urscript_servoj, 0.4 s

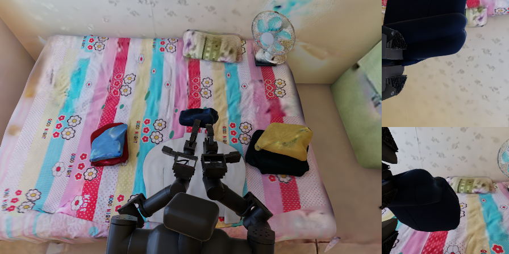R joints -31 -18 52 -127 -86 -51 -72, 532 -35 344, 92 17 -34, -35 1 -94, 82. L joints -21 15 -50 -116 90 -43 26, 563 11 355, 98 -18 9, -9 1 100, 9. Camera -2 12 1325, 49 3 -87, 9 -100 2
servoj([-0.5488, -0.3125, 0.9114, -2.2192, -1.5019, -0.8887, -1.2526]) # right
rq_move(0) # right
servoj([-0.3600, 0.2547, -0.8808, -2.0170, 1.5645, -0.7545, 0.4543]) # left
rq_move(226) # left

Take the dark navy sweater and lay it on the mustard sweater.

servoj([-0.5812, -0.3639, 0.9267, -2.1523, -1.5717, -0.8079, -1.1272]) # right
rq_move(255) # left
